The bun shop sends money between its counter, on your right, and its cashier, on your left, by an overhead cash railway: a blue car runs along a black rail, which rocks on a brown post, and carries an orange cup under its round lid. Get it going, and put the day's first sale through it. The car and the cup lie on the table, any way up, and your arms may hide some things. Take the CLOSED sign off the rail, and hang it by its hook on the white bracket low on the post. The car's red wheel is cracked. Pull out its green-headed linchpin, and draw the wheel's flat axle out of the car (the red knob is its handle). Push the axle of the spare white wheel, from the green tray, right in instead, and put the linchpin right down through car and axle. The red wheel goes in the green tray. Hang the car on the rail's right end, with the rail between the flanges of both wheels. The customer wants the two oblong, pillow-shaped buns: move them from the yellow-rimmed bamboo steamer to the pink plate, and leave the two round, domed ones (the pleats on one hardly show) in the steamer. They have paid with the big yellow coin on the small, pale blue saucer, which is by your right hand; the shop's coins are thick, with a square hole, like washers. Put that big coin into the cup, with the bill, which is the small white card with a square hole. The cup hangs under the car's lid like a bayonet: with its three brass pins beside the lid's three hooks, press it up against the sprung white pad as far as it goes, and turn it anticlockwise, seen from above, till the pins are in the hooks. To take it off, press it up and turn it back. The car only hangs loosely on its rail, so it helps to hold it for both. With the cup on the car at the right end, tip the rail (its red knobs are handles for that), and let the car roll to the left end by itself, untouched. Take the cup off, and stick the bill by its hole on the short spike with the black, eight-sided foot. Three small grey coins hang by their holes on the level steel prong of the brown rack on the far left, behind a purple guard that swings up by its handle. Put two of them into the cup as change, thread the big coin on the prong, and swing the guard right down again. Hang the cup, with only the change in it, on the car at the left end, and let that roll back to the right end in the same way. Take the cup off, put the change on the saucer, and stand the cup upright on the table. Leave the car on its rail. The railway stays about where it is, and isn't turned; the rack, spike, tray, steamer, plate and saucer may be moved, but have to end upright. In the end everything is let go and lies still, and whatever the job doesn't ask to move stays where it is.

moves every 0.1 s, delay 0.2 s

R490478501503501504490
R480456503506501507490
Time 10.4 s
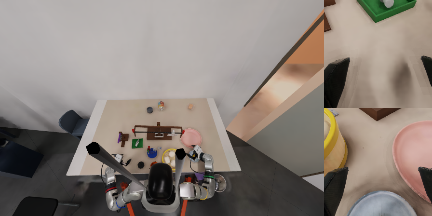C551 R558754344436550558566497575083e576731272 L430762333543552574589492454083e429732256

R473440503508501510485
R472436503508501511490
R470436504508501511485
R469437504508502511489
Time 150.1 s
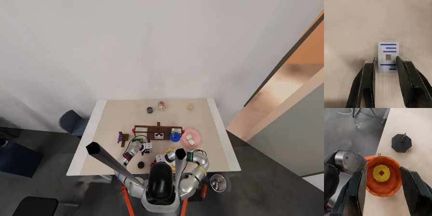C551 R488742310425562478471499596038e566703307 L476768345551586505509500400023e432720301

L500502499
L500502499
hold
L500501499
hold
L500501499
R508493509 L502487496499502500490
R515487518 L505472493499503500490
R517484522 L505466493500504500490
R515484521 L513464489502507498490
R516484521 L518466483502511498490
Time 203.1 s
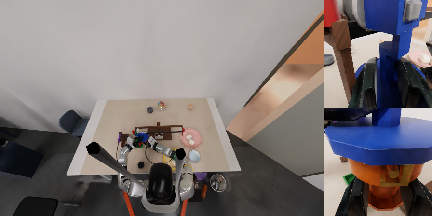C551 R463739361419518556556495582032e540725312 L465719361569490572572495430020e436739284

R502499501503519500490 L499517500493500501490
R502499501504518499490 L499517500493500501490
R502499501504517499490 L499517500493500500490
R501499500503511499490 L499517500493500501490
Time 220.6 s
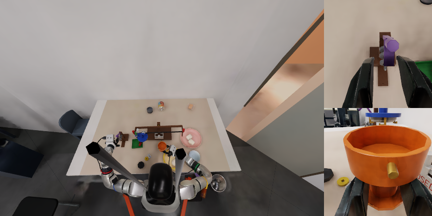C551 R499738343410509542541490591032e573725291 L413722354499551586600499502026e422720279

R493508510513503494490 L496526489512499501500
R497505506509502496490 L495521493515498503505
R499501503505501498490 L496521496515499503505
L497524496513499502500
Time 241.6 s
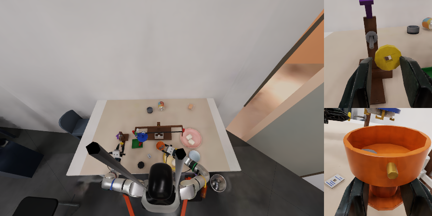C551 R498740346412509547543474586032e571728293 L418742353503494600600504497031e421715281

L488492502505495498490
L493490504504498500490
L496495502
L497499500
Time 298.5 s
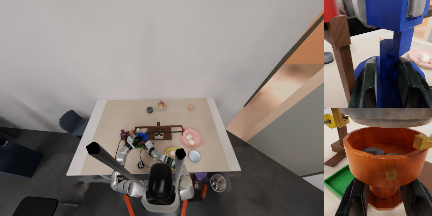C551 R464745362439517578578492563032e534734305 L465720362570492571571494430020e428730282

R499491501
R499490501
R500490501
R500491501 L500504500498500500490
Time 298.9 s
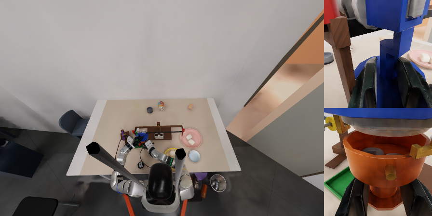C551 R463743362439516577577491563032e534734306 L465720362569492571571494430020e428730282

R499492501 L500508500497500500490
R499494501 L500511500496500501490
R499494501 L500513500495500501490
R499495501 L500513500495500501490
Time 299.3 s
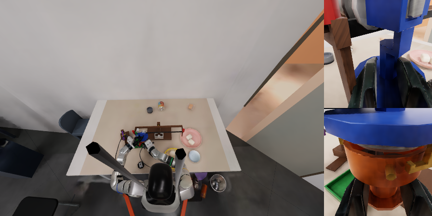C551 R463741362439516577577491563032e534733306 L464720362569492572571494430020e428730282

R499493501 L500515500495500501490
R499492501 L500518500494500501490
R499492500 L500519500493500502490
R498492500 L500519499493500502490
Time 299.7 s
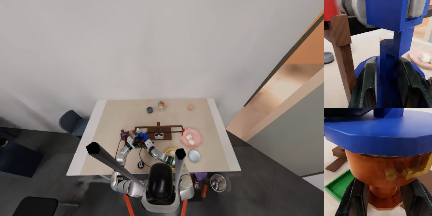C551 R463741362439517577577491563032e534733307 L464720362569491572571494430020e428730282

R498493501 L501519499493500502490
R498492501 L500518500493500501490
R498493501 L500518500493500501490
R498493501 L500518499493500502490
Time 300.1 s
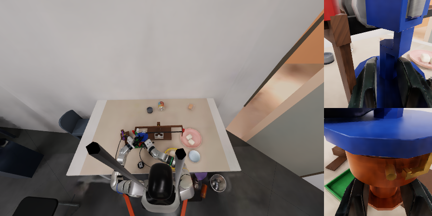C551 R463741362439518577577491563032e534732307 L465720362569491572572494430020e428730282

R498493501 L500518499493500502490
R499494500 L501518499493500501490
R499496500 L501518499493500501490
R499497500 L500517499493501501490
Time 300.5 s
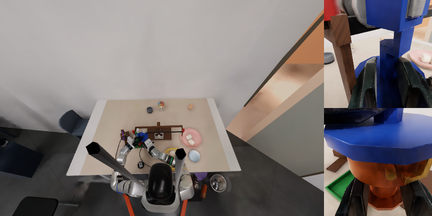C551 R463740362439518577577492563032e534732307 L464720362569491572572494431020e428730282

L500517499493501501490
L501517499493501501490
L501516499494501501490
L501516499494501501490
L501516499494501501490
R500500500500495500490 L501516499494501501490
R499500499499490500490 L501516499493500501490
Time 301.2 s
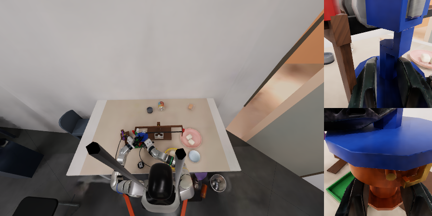C551 R463739362439517577577492563032e535732307 L464720361569491572572494430020e428730282

R499500499499486500490 L501516499493500501490
R499500499498483500490 L501517499493500501490
R500500499498482500490 L500517499493500501490
R499500498498481500490 L500517499493500501490
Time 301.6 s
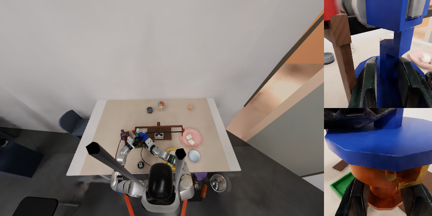C551 R463739362428518567567492574032e537730309 L464720362569491572572494431020e428730282

R499500499498482500490 L500517499493501501490
R500500499498483500490 L500517499493501501490
R500500499498489500490 L500517499493500501490
R500499500499495501490 L501516499494501501490
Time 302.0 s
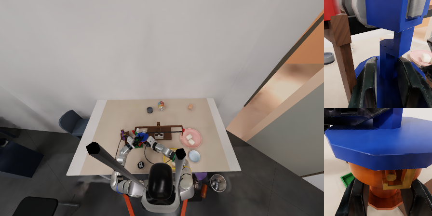C551 R462740362416520550550493587032e539728310 L464720362569491572572494431020e428730282

R501501500 L501512499495501501490
R500503500 L500509500496500501490
R501504500 L501506499497501500490
R501504500 L500506500497500500490
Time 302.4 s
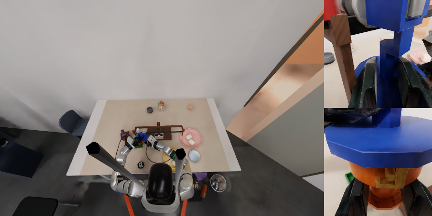C551 R462740362413520546546494589032e539727311 L464720362569491572572494431020e428730282

R501505500 L500503500498500500490
R501506500 L500501500499501500490
R502508500 L500499500500501500490
R502508500 L500497500
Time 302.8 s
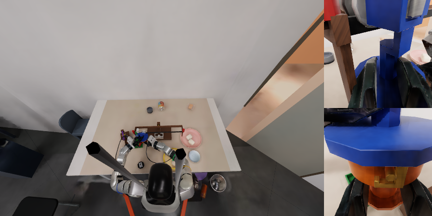C551 R462740362413518546546495589032e538727311 L464720362569492572572494430020e428730282

R502508500 L500497500
R502508499 L500498500
R502508500 L501498500
R502508500 L501498500
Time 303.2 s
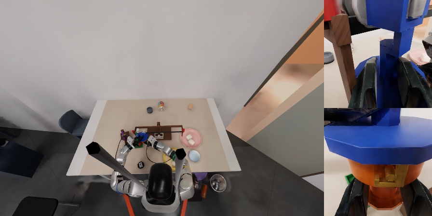C551 R462740362413517546546495589032e538727311 L464720361569492572571494430020e428730282

R502508500 L500498500
R502508500 L500498500
R502507500 L500498500
R502507499 L500498500
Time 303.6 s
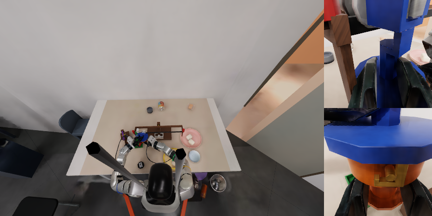C551 R462740362413517546546494589032e538727310 L464720361569492572571494430020e428730282

R503508499 L500498500
R503508498 L500498500
R503507498 L500498501
R502507498 L500498501
R502507498
R502507499
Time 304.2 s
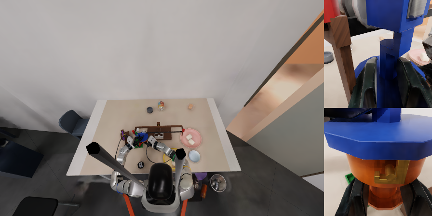C551 R462740361413517546546495589032e538728310 L465720361570493571571494430020e427730282

R502507499
R502507499
R501506499
R501506499
R501505499
R501505499
R501504500
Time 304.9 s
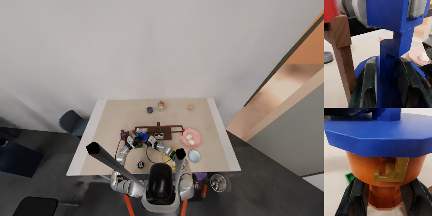C551 R463740361413517546546495589032e539728310 L465720361570493571571494430020e427730282

R500504500
R500504500
R501503500
R501503500
R501502500
R500502499499500499514 L500498500501499499514
L500498500
R500501500499500499515 L497498498501499500512
R501493504501501502505 L491500497
R514490497 L481501487
R527488490 L472502478
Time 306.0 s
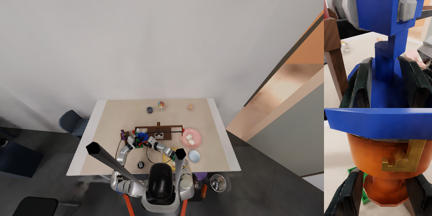C551 R462743360413520544545495589047e541728310 L466720360571491570569494428031e427730280

R532487482 L469503474
R527481481499500502500 L483498482
R527474485500501503500 L496496490502502500500
R529471489499503503500 L502497496
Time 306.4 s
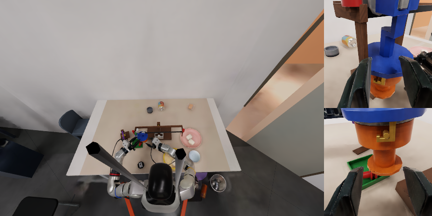C551 R474740357414520546546494589047e551728307 L455721354568492573573493432032e425729274

R528469488499503504491 L502500496
R529469491499504504491 L502501496
R530469492499504503494 L502501497
R529469492499504503494 L502501498
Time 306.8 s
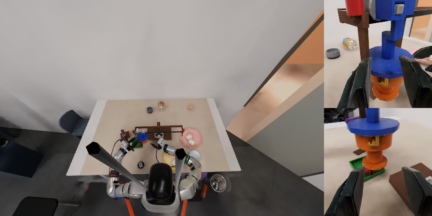C551 R485731353415519550550495587039e562724304 L455720353568491573572494431032e425728273

R532470493499504503494 L501501499
R531469492499504504500
R532470493499505503494
R530469492500504504495
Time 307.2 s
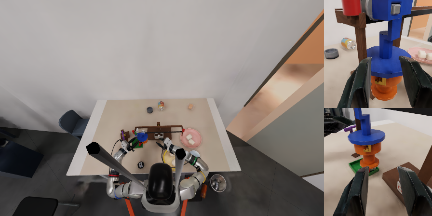C551 R496722350418518554554496584034e571718298 L456720353569491572572494431032e425728273

R532469494500505503500e518484478
R532468494500504504494
R532467494500504503494
R533468494500505503500
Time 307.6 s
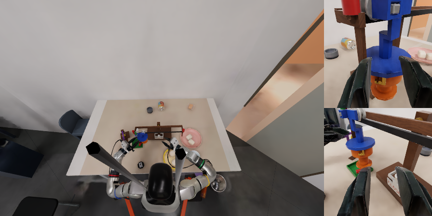C551 R507712347420516558559498581027e578711290 L456720353569491572572494431032e425728273

R521478496500503503500
R521475498501503504494
R526472499501504504494
R535469500500506503500
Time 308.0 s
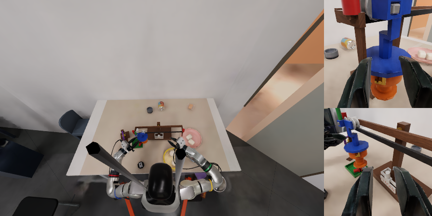C551 R515705345422516560561499579022e582703282 L456720353569491572572494431032e425728273

R534467507500509503493
R534468515501512502494e500486490
R526475515501511502500e500497498
R525486521498513500495
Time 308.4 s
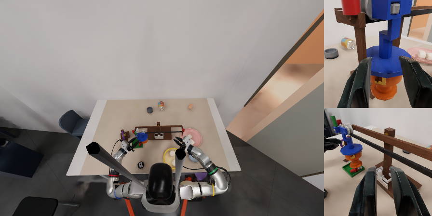C551 R526697346427516567568500574013e583696276 L456720353569491572572494431032e425728273

R524491525497515498495
R524496527495516498500
R522505525493514498500
R519505521494512498500e497508516
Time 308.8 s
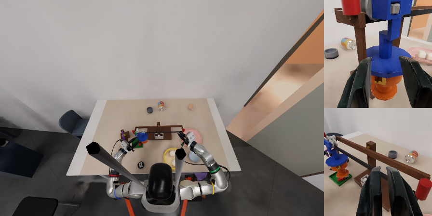C551 R532691352437517576577498564007e582696279 L456720353569491572572494431032e425728273

R517505518496510498500e497508515
R517501515498510498500
R515497512500509498500
R513497511499507499500
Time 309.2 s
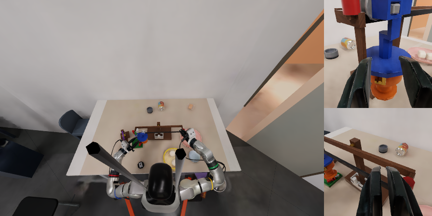C551 R535692357445522580582500557007e581698284 L456720353569491572572494431032e425728273

R512499511498506499500
R513499511499507499500
R512500510499507499500e497506509
R510500507499505500500e498506507
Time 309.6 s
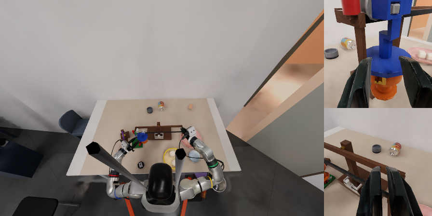C551 R537691360449524583585499553007e581698287 L456720353569491572572494431032e425728273

R508497504500503501500
R510496503501504500500
R508497502501503500500
R508498502
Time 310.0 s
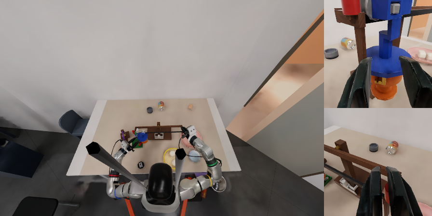C551 R537691361451524583586499551007e580699289 L456720353569491572572494431032e425728273

R507498502
R505498502
R504499502
R502499501
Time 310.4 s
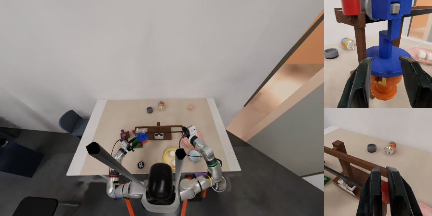C551 R539691362452524584587499549007e580699288 L456720353569491572572494431032e425728273

hold
hold
hold
R500506500
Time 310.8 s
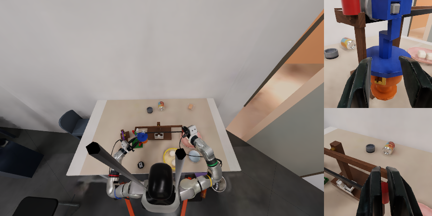C551 R539691362453524585587499549007e580700288 L456720353569491572572494431032e425728273

R500513500
R500515500
R499510499
R500511499
R500514499
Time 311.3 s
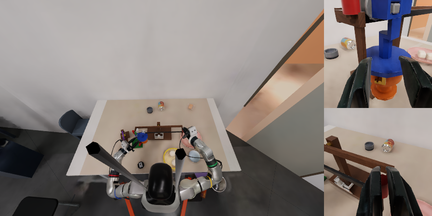C551 R540695362454523586588499548007e581702287 L456720353569491572572494431032e425728273

R500514499e500511500
R500514499e500512501
R500515499
R501516499497500499500
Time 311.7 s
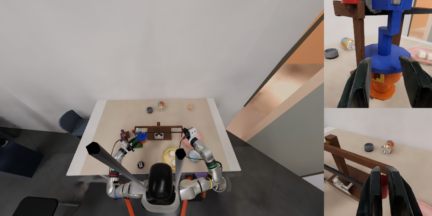C551 R540697362453521586588499548007e581704286 L456720353569491572572494431032e425728273

R501515499
R500510499
R499508499
R499507499
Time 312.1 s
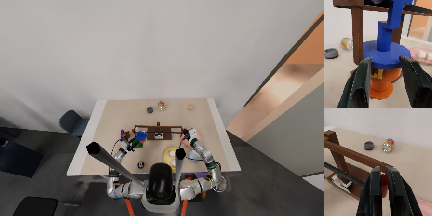C551 R541700362453522586588499548007e581706285 L456720353569491572572494431032e425728273

R499507499
R499507499
R499507499
R499507499
